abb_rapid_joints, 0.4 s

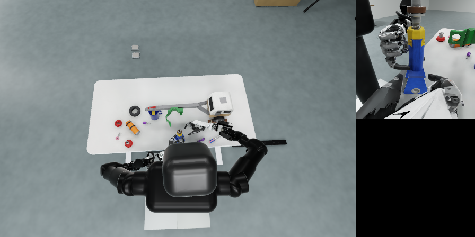R joints 51 -32 -2 68 -58 8 40, 324 -50 93, -49 84 -26, 86 51 1, 41, tips -17 114 200, -17 171 214, -29 117 165, -49 121 160, -70 124 156. L joints -16 25 -11 -96 -110 -14 26, 292 4 77, 94 -24 -23, -25 -97 -3, 40, tips 19 100 206, 21 170 209, 30 114 158, 51 119 153, 72 125 149. Camera 2 26 1207, 35 -1 -94, 0 -100 1
T_ROB_R: MoveAbsJ [51.0,-31.5,-2.2,67.8,-58.3,8.4,39.6], vmax, fine, tool0;
T_ROB_R: g_MoveTo 41.3;
T_ROB_R: Set_thumb [-16.9,114.1,200.3];
T_ROB_R: Set_index [-16.8,171.1,214.0];
T_ROB_R: Set_middle [-28.7,117.2,164.8];
T_ROB_R: Set_ring [-49.4,121.1,159.9];
T_ROB_R: Set_little [-69.8,124.1,155.5];
T_ROB_L: MoveAbsJ [-15.8,24.9,-11.1,-96.2,-110.2,-13.8,25.6], vmax, fine, tool0;
T_ROB_L: g_MoveTo 40.3;
T_ROB_L: Set_thumb [19.2,100.3,206.4];
T_ROB_L: Set_index [20.6,170.5,208.9];
T_ROB_L: Set_middle [30.1,114.3,157.5];
T_ROB_L: Set_ring [51.0,119.3,153.0];
T_ROB_L: Set_little [71.7,124.6,148.8];

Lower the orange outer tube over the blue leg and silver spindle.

T_ROB_R: g_MoveTo 47.3;
T_ROB_R: Set_thumb [-17.0,114.6,200.2];
T_ROB_R: Set_index [-16.9,170.3,214.0];
T_ROB_L: MoveAbsJ [-16.0,25.7,-11.3,-98.6,-110.1,-14.1,24.0], vmax, fine, tool0;
T_ROB_L: g_MoveTo 48.2;
T_ROB_L: Set_middle [30.1,114.3,157.4];
